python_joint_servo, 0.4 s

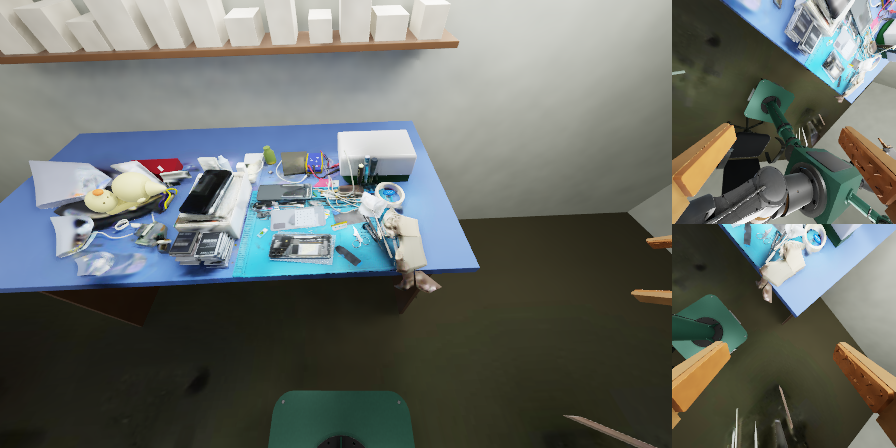R joints 102 32 115 124 -64 55 -9, 350 -370 291, 40 24 -89, 76 -63 17, 72. L joints -111 12 43 -104 -143 110 -74, 359 510 380, 3 -47 -88, 52 -75 41, 72. Base. Camera 231 -2 538, 60 2 -80, 0 -100 -2
right.servo_j([1.781, 0.559, 2.005, 2.161, -1.109, 0.957, -0.151])
right.gripper.move(0.072)
left.servo_j([-1.940, 0.212, 0.755, -1.823, -2.495, 1.917, -1.283])
left.gripper.move(0.072)
base.move(0.000, 0.000, 0.000)

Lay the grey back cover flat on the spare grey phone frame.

base.move(0.019, 0.005, 0.002)
